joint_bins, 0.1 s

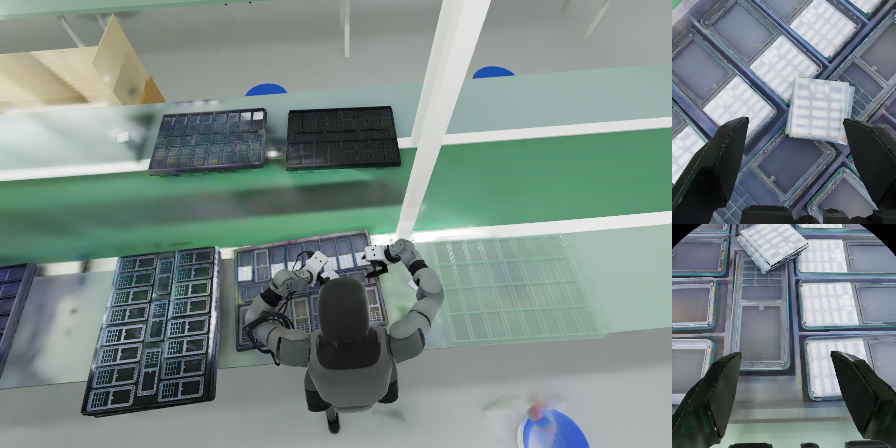R joints -70 -46 62 41 34 -10 71, 314 -83 39, -6 71 -71, 100 8 -1, 65. L joints -50 50 -23 -20 -81 77 21, 292 82 57, 44 -39 -81, -67 -74 -1, 67. Camera -150 19 1161, 50 0 -87, -5 -100 -3

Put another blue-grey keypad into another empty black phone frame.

128 128 128 128 128 128 128 206 126 128 120 129 130 122 127 211
